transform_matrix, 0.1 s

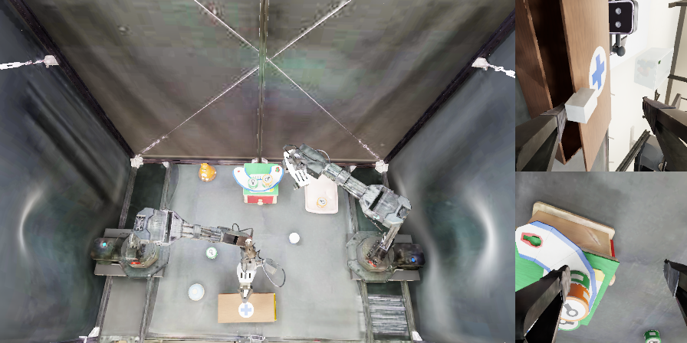R 262 -128 206, 1 1 -100, -92 -39 -1, 73. L -159 47 107, -78 -3 -62, -62 -1 78, 61. Camera -212 17 1258, 43 -1 -90, 1 -100 1
right matrix: 0.393 -0.920 0.006 0.262 -0.920 -0.393 0.005 -0.128 -0.002 -0.008 -1.000 0.206; gripper: 0.073
left matrix: 0.027 -0.621 -0.784 -0.159 -1.000 -0.007 -0.028 0.047 0.012 0.784 -0.621 0.107; gripper: 0.061

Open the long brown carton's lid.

right matrix: 0.500 -0.866 0.015 0.276 -0.866 -0.500 0.025 -0.056 -0.014 -0.025 -1.000 0.222
left matrix: 0.016 -0.657 -0.754 -0.189 -1.000 0.005 -0.025 0.045 0.021 0.754 -0.656 0.139; gripper: 0.060
